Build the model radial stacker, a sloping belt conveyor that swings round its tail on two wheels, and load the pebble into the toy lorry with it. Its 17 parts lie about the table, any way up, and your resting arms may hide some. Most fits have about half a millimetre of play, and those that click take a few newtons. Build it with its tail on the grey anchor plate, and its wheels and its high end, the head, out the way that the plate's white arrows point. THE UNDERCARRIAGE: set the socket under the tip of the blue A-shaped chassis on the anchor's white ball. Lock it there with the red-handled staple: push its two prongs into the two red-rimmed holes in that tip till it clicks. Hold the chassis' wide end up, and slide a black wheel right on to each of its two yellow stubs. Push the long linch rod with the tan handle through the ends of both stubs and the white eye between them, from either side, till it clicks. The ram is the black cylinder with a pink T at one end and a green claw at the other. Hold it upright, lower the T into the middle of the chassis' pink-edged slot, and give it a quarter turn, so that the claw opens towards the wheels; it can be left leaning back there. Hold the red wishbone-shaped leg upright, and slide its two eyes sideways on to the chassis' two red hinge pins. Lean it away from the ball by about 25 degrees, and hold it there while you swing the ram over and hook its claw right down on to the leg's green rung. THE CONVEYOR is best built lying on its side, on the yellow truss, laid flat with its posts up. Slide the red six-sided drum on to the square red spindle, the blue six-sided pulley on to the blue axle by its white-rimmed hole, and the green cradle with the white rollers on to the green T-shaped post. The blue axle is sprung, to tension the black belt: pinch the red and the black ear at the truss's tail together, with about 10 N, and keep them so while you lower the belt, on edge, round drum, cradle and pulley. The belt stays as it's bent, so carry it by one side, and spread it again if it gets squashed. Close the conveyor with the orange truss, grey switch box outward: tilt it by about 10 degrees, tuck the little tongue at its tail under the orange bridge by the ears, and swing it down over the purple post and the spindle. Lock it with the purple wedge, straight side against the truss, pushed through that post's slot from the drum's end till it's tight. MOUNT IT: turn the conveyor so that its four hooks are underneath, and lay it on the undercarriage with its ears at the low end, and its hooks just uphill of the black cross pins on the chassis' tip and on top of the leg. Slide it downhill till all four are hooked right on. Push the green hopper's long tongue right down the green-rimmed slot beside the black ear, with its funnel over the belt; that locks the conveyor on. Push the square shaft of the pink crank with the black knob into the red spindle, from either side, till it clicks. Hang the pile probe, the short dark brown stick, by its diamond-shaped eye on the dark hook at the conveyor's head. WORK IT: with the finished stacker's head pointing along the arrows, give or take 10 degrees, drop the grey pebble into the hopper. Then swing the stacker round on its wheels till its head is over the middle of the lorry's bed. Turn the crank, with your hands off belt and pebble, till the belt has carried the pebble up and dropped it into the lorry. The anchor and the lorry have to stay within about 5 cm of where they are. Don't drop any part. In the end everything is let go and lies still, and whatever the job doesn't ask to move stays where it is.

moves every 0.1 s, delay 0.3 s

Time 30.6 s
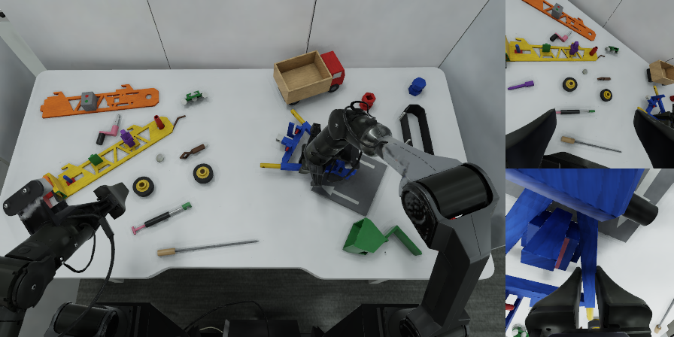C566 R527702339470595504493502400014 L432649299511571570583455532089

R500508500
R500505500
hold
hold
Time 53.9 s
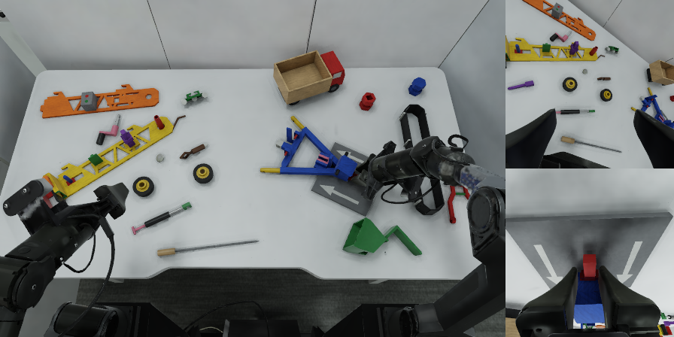C566 R560704335462590523450501413023 L432649299511571570583455532086

R503465491508488495540 L498509513495516520500
R500467490511484493540 L498509513494517519500
R498469489512481491540 L498510514494517519500
R497470488513480490533 L499510513494518519500
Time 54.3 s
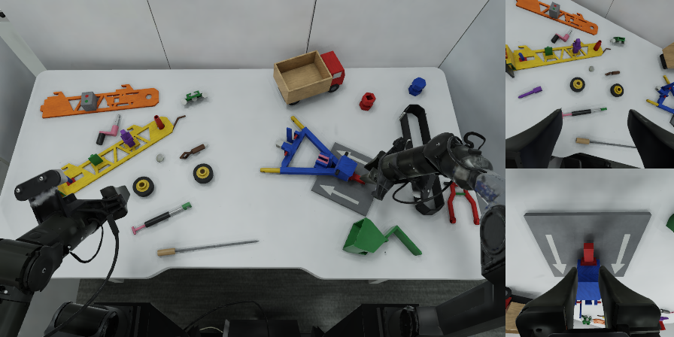C566 R563694333462589525453505412030 L431653302508577564593471524075

R496471487513479490521 L499510513494518518500
R496471486513479489508 L499510513494518518500
R497472485513480489500 L499510513494518517500
R497473485513480488500 L500510513493518517500
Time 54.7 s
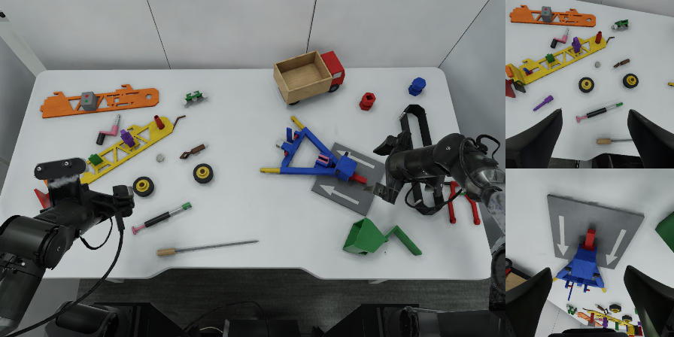C566 R564685330466589529467518407082 L430656305504582558599489510075

R498474484513480488500 L500510513493519517500
R499474484513480488500 L501511513493519517500
R500475483513481487500 L500512512493519516500
R500475483513481487500 L500512511493519516500
